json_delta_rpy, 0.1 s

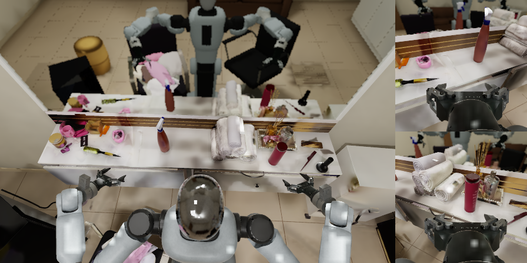R 298 -467 160, 77 31 -56, 37 -93 -1, 102. L 294 455 144, 74 -34 -59, -38 -92 5, 102. Camera -175 -5 1260, 56 3 -83, 5 -100 -1

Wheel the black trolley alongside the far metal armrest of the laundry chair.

{"right": {"position": {"x": 9.9, "y": 0.2, "z": -6.5}, "rotation": {"roll": 0.2, "pitch": -0.9, "yaw": -0.5}}, "left": {"position": {"x": -6.9, "y": 8.3, "z": -2.6}, "rotation": {"roll": 0.1, "pitch": -0.4, "yaw": 1.8}}}
